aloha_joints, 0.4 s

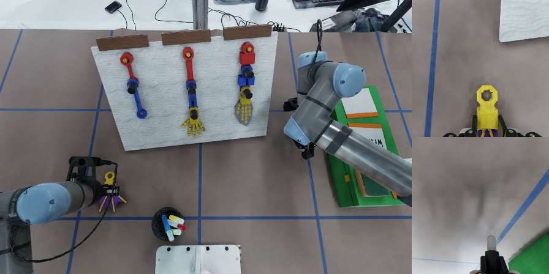R joints 47 -56 78 -134 140 3, 408 -375 59, -70 -15 -70, 21 -98 0, 21. L joints -16 -92 -115 -111 -88 -78, 303 295 36, 22 -1 -97, -2 -100 0, 30. Camera 199 -14 797, 34 -2 -94, -1 -100 2
[-0.283, -1.613, -2.013, -1.930, -1.538, -1.356, 0.34, 0.827, -0.972, 1.361, -2.336, 2.440, 0.044, 0.24]

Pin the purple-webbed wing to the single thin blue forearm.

[-0.210, -1.640, -2.103, -1.817, -1.182, -1.450, 0.16, 0.817, -1.027, 1.671, -2.179, 2.346, 0.329, 0.06]
